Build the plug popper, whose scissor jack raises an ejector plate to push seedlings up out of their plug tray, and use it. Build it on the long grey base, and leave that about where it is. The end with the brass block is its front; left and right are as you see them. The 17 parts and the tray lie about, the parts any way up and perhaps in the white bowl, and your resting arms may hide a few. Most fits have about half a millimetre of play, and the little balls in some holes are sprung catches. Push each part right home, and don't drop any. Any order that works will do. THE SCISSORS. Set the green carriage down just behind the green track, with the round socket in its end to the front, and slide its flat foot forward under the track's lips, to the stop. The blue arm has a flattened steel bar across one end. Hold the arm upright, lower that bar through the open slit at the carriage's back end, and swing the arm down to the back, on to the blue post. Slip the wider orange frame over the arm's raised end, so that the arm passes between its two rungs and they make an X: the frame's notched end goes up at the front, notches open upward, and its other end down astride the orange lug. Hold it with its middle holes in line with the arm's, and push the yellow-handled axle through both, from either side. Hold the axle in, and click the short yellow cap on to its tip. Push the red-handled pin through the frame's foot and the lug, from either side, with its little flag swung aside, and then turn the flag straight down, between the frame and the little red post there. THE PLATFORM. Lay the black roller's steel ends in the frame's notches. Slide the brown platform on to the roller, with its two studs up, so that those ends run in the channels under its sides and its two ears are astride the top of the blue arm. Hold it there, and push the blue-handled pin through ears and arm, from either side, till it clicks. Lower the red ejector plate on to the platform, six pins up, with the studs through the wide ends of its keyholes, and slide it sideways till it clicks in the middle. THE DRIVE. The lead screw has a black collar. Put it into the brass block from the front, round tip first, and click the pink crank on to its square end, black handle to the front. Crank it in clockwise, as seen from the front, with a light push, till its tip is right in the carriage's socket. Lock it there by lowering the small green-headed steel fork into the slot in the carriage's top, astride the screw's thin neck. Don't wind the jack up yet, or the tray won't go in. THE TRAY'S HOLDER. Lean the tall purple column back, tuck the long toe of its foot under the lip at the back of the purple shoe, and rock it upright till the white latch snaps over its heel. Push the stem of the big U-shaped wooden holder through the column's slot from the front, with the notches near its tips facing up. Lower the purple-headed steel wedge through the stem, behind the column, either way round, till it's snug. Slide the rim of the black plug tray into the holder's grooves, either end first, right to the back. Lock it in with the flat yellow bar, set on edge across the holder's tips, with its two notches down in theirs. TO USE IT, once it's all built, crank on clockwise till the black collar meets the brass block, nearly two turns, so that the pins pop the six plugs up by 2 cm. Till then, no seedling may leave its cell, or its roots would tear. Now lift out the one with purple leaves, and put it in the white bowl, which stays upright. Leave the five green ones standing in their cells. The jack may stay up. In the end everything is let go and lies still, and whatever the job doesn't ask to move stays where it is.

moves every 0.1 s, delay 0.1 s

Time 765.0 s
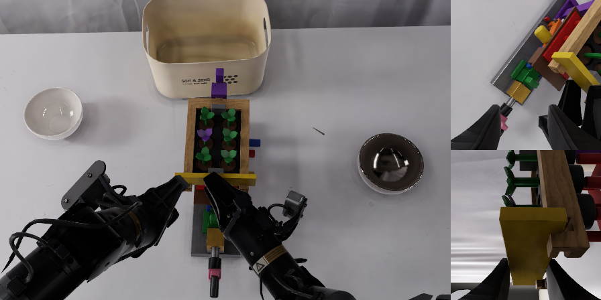C563 R494693335441501581500600500030 L475685316521588543569456557038

R500501504
R500501503
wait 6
R500501501
R500502501
R500503501
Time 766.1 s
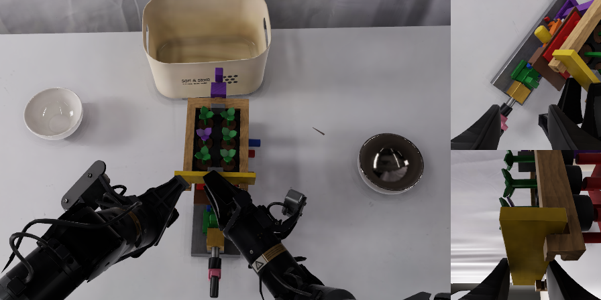C563 R493693335441501581500600499030 L475685316521588543569456557038

R500504500
R501505500
R501506500
R501507500
R501508499
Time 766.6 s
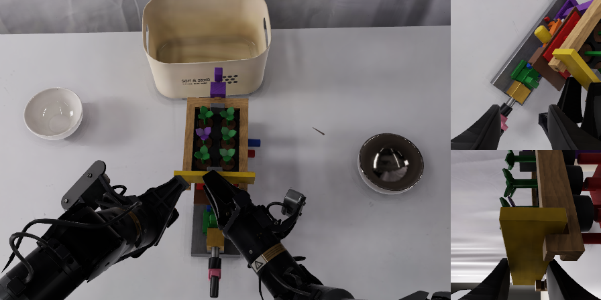C563 R493693335441500581499600500030 L475685316521588543569456557038

R501508499
R501508499
R501508499
R502508499
R502508499
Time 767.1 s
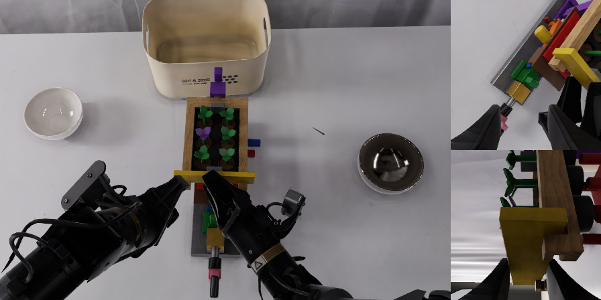C563 R493693335441499581499600501030 L475685316521588543569456557038

R502508499497501499490
R502508499497501499490
R501507499
R501507499
R501507499
R501507499
R501507499
R501507499
R501507499
R501506500
R501505499
R501503500
